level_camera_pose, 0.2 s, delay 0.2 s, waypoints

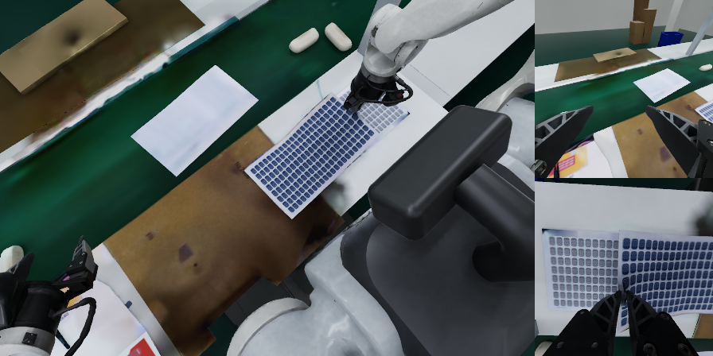R 240 673 439, -1 100 -1, -74 -2 -68, 9. L -353 508 43, -26 57 78, 95 0 31, 82. Camera 752, 1 94 33, 100 -1 0
R560668360499600499426498432009 L412627261474557578595500531082

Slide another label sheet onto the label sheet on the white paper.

R582673380496600496427495432000
